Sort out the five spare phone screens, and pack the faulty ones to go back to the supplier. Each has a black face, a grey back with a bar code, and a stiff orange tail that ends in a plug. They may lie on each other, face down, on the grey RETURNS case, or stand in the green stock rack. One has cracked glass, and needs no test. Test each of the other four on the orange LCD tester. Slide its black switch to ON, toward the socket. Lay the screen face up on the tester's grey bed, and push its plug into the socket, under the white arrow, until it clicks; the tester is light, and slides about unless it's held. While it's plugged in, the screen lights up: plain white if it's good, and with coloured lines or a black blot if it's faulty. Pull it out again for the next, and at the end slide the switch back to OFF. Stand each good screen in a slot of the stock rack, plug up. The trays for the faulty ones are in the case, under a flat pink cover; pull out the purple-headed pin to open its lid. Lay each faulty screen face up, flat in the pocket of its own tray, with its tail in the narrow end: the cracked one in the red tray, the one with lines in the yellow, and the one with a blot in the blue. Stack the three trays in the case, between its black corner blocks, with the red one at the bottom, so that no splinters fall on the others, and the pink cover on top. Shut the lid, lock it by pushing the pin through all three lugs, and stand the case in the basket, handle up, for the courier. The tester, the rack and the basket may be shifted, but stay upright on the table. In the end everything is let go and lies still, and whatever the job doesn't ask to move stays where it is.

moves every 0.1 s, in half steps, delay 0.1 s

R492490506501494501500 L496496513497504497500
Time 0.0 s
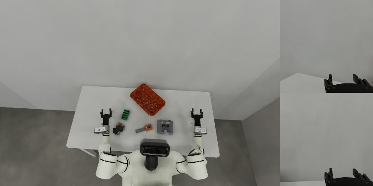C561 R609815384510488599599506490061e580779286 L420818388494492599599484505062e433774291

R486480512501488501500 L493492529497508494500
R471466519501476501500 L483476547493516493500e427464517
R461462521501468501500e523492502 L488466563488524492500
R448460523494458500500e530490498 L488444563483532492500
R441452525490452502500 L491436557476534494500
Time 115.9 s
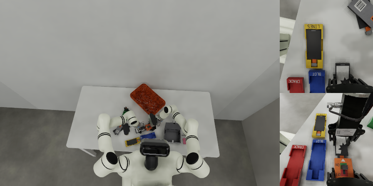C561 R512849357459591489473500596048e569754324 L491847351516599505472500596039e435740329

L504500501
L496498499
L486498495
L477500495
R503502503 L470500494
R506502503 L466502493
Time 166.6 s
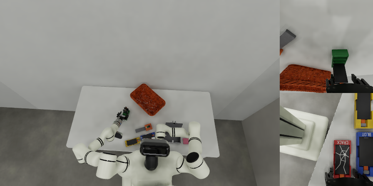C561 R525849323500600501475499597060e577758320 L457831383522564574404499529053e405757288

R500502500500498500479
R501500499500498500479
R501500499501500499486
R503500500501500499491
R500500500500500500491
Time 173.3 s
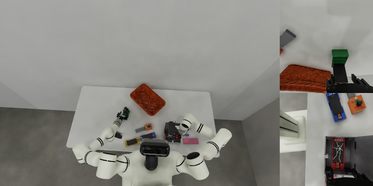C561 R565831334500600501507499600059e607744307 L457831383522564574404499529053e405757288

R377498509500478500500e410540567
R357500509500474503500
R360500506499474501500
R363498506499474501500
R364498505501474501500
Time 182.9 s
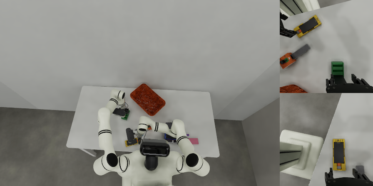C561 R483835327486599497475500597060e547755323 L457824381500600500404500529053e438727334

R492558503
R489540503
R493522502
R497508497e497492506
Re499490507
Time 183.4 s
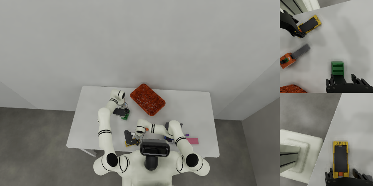C561 R482844327487599496475500597060e544756321 L457824381500600500404500529053e438727334

R499498504
hold
hold
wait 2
R501510501
R503520503500498500500
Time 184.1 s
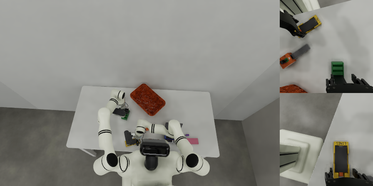C561 R482845328486599497475500597060e544755322 L457824381500600500404500529053e438727334

R504526501
R500526500e493492504
R499516499e495488506
R497502503
R500500503501500501480
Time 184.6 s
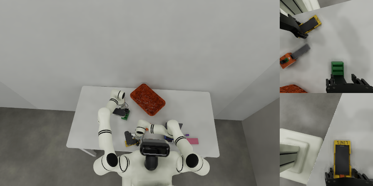C561 R482849328487599496474500597060e543754322 L457824381500600500404500529053e438727334

R501500501500500500480
R503500500501500499486
R503500500501500499491
R501502499500500500491
R503502500500500500491
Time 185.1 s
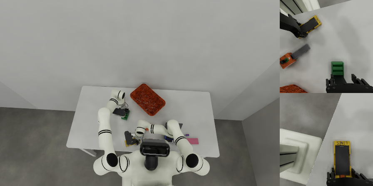C561 R482849328486599497474499597049e543754322 L457824381500600500404500529053e438727334

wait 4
R500486503
R499472504
R500436506
R509410505e520442537
R534406510501502501490e544438541
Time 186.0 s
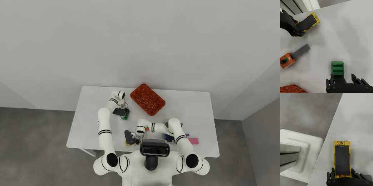C561 R482841327486599496475500597049e546751325 L457824381500600500404500529053e438727334

R557410515503504500490
R591444517501512499490
R615474514503516500490
R634494515501518499490
R632498516500518500490
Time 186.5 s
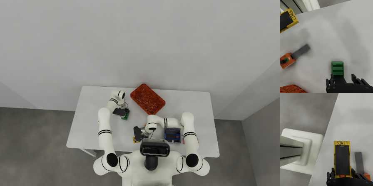C561 R502826329486599498481499598049e566742330 L457824381500600500404500529053e438727334

R634500518500520500490
R632500514500520500490e627502446
R632500514500522500490e621500432
R633502512500522500490
R632500511500520500490
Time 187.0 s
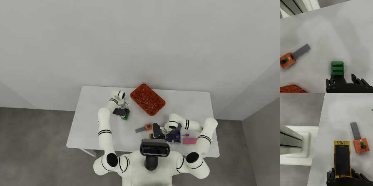C561 R535826332486599500496499600049e596741319 L457824381500600500404500529053e438727334

R629498511500520500490
R611510507500518500490
R591522505500514500490e544498435
R555532502500508500490e522516455
R530542500
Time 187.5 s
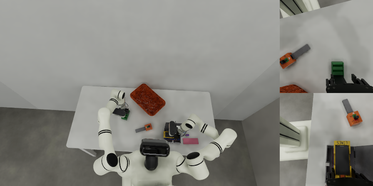C561 R561829334486599502507499600049e613737303 L457824381500600500404500529053e438727334

R507538501
R499530504
R495514506
R496504504
R497500503
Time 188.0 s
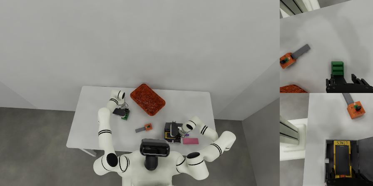C561 R564837334487599501509500600049e613741300 L457824381500600500404500529053e438727334

R496498502
R496498502
R497498503
R497498503
hold
R499504501
R499510501
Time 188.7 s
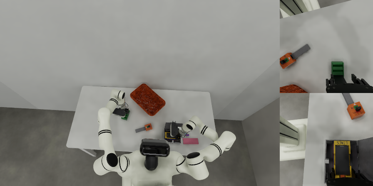C561 R564837334486599502509500600049e613741300 L457824381500600500404500529053e438727334

R500514500
R500516497
R500518497
R500518497
R500518497
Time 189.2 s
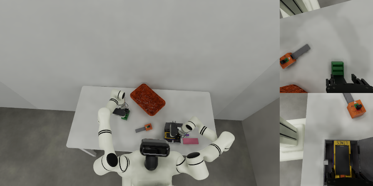C561 R564840335486599502509499600049e613743300 L457824381500600500404500529053e438727334

R500518500
R500512500
R499504499
hold
hold
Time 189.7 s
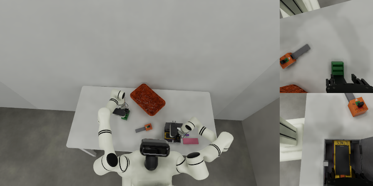C561 R564842335486599502509499600049e612745300 L457824381500600500404500529053e438727334

R501502499500500500514
R501502499500500500508
R501502499500500500505
hold
hold
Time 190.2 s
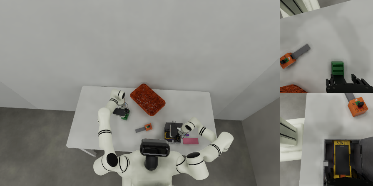C561 R564843335486599502509499600057e612744299 L457824381500600500404500529053e438727334

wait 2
R500500503
R500484503
R499470504
R510462504
R521462498
R559476487500498494505
R593490477500496489505
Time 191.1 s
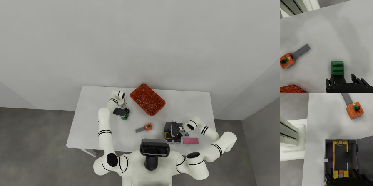C561 R566836334486599502508499600057e615740298 L457824381500600500404500529053e438727334

R618496473499496486500
R624496473501494484500
R618502473499496486500e521480445
R604508474498496487500e515490451
R573532475497500492500
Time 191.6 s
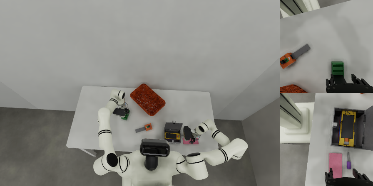C561 R596836327498600501500499600060e621733286 L457824381500600500404500529053e438727334

R548552484
R522548494
R510536498
R502518504
R499506501
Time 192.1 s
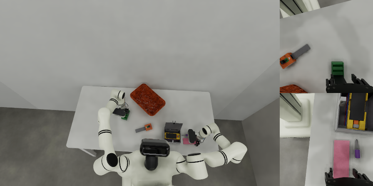C561 R603845326500600501500499600060e621737283 L457824381500600500404500529053e438727334

hold
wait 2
R499510501
R497522503
R497526503
R499524504
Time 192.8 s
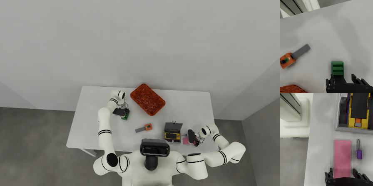C561 R603848326500600500501500600060e620739283 L457824381500600500404500529053e438727334

R499514504
R499504501
R499500501501502499479
R499500501501502499479
R499500501501500501486
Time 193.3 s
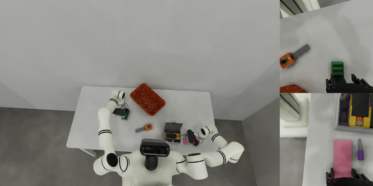C561 R603850326501600500501500600051e619741284 L457824381500600500404500529053e438727334

R499500501501500501491
R499502501501500501491
R499502501500500500491
hold
hold
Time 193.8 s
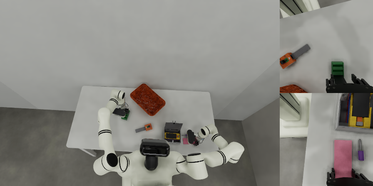C561 R603850326500600500501500600049e620740284 L457824381500600500404500529053e438727334

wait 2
R500488506
R500474508
R497440509
R492416509
R476408511
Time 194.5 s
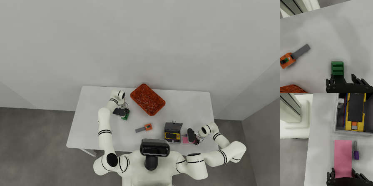C561 R601842327499600500501500600049e621737285 L457824381500600500404500529053e438727334

R459410511501502499490
R426440515501504499490
R403470519501504499490
R383490523501502501490e464550571
R379496527501504501490e451560580
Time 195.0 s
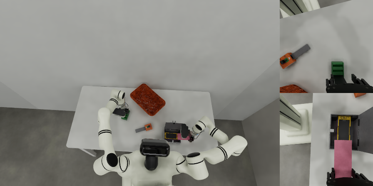C561 R585828330501600500507499600049e619732293 L457824381500600500404500529053e438727334

R395512522
R414524516501498501490
R449534507
R466538507
R486536506
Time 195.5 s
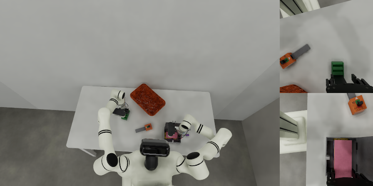C561 R565833334501600501509499600049e609743305 L457824381500600500404500529053e438727334

R492528506
R499516501
R499506499
hold
hold
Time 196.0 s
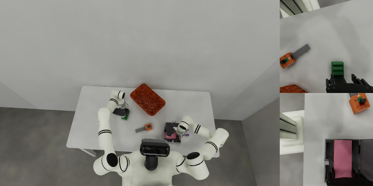C561 R564837334500600501509499600049e607746306 L457824381500600500404500529053e438727334

hold
R501504499
R501510499
R501512499
R501512499499498499490
R500512500
R499512501
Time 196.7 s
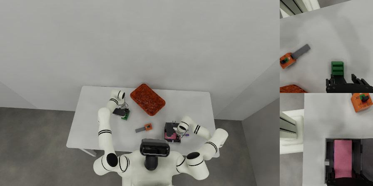C561 R565840334501600501509499600049e607747305 L457824381500600500404500529053e438727334

R499506501
hold
hold
hold
R500500500500500500514
R500500500500500500508
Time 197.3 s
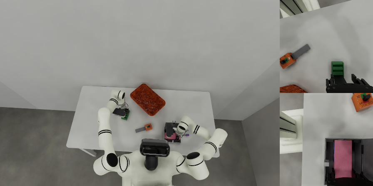C561 R564841334501600501508499600050e606748305 L457824381500600500404500529053e438727334

R500500500500500500505
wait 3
R499500501
R500500503
R500484506
R500468508
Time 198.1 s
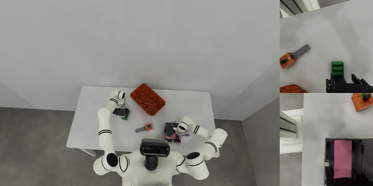C561 R564841334501600500508499600057e606747306 L457824381500600500404500529053e438727334

R502438513
R502416513
R501394517500496500500
R502384518501492499500
R502402524501474499485
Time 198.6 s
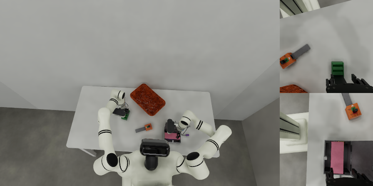C561 R563821336500600500507500600057e608738310 L457824381500600500404500529053e438727334

R500426527500458500485e492462520
R497456533500440500490e487482520
R493482531497424500500
R491494533496418502500
R490498537497418503500
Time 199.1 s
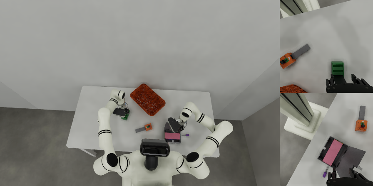C561 R563809344500600499454501589042e605730315 L457824381500600500404500529053e438727334

R490498540497418503500
R489498539497416503500
R487498537499420504500
R487498534497424506500
R488504533497448503500
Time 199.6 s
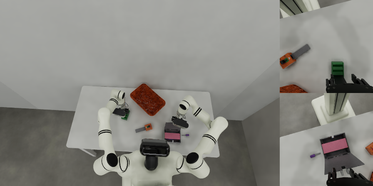C561 R561808354499600495402500522042e599729321 L457824381500600500404500529053e438727334

R490508534499468501500
R491518524500484500500
R493526513
R494518503
R497506500
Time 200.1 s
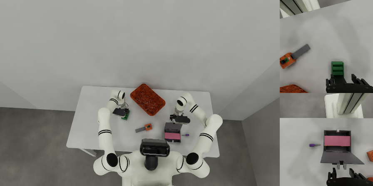C561 R560812359499600495400500508042e595730324 L457824381500600500404500529053e438727334

hold
hold
R500516497
R500532494
R499526477490500502500
R497510465480500504500
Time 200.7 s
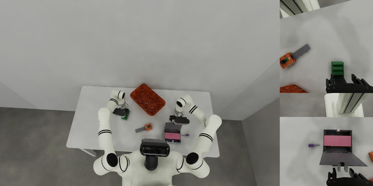C561 R560816358499600494400500508042e594732324 L457824381500600500404500529053e438727334

R496498455473502502500
R493492449470500502500
R491494448468500503500
R493498449466500504500
R491502456470500502500
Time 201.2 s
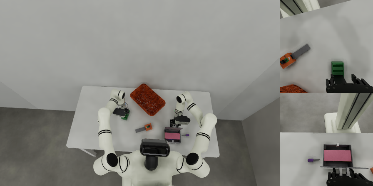C561 R559816345496594467400499509042e587734327 L457824381500600500404500529053e438727334

R493506463475500501500
R492506471479500502500
R492504473479500502500
R494502483487500502500
R493500493
